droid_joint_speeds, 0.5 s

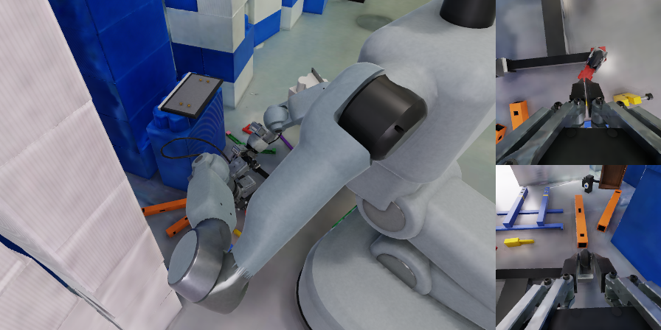R joints -21 78 -51 45 24 11 -38, 458 137 88, 4 81 -59, 100 0 6, 22. L joints 52 -40 15 -94 14 17 58, 312 173 101, -2 -37 -93, -100 8 -1, 3. Camera -143 566 1000, 50 -44 -75, -66 -75 0

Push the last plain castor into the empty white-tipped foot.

[0.00, 0.00, 0.00, 0.00, 0.00, 0.00, 0.00, 1.00, 0.00, -0.02, 0.01, 0.03, 0.02, -0.02, -0.01, 0.98]
